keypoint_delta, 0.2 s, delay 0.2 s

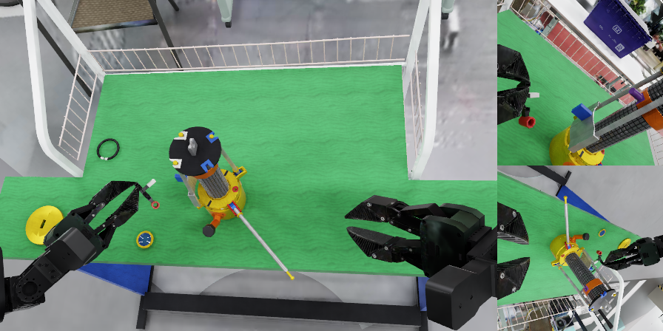R 39 669 193, -77 52 38, -5 -64 77, 19. L -337 760 301, 42 45 79, 56 56 -62, 7. Camera 874, -15 91 39, 99 16 0

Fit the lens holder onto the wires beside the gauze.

R486503496510507512506495513 L522489460507489501517494493
